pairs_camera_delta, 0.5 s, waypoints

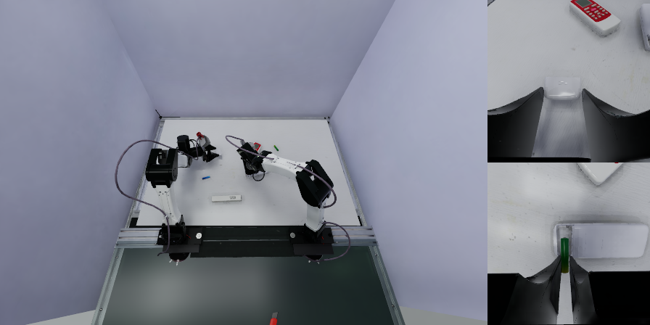R 32 45 1028, -16 3 99, 96 -23 16, 9. L -159 -64 1092, 88 -24 40, 42 79 -44, 48. Camera 957, 1 -52 -85

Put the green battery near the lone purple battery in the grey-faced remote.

R: position x=-1 y=+7 z=+22 rotation rx=-0.4 ry=+0.6 rz=-0.8 grip=-9 | L: position x=+0 y=+0 z=+0 grip=-5
